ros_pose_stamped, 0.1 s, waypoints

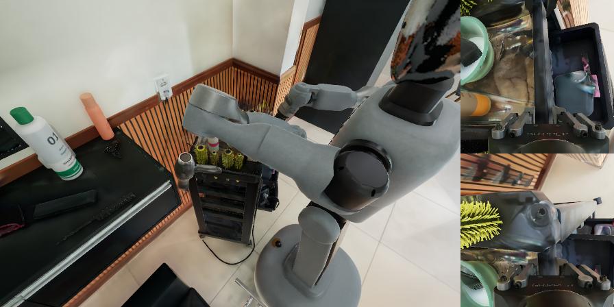R 441 -161 14, 32 27 -91, -81 -43 -41, 25. L 355 -18 15, 44 -16 -88, -83 -45 -33, 27. Camera 7 566 785, 46 -50 -74, -73 -68 1
right_pose: {position: {x: 0.4409, y: -0.1609, z: 0.0137}, orientation: {x: -0.843, y: 0.495, z: -0.070, w: 0.200}}
right_gripper: {position: 0.0248}
left_pose: {position: {x: 0.3548, y: -0.0175, z: 0.0148}, orientation: {x: -0.818, y: 0.522, z: -0.236, w: 0.054}}
left_gripper: {position: 0.0267}

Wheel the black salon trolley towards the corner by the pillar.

right_pose: {position: {x: 0.4300, y: -0.1696, z: 0.0109}, orientation: {x: -0.833, y: 0.514, z: -0.070, w: 0.193}}
right_gripper: {position: 0.0187}
left_pose: {position: {x: 0.3587, y: -0.0190, z: 0.0129}, orientation: {x: -0.805, y: 0.543, z: -0.233, w: 0.055}}
left_gripper: {position: 0.0161}
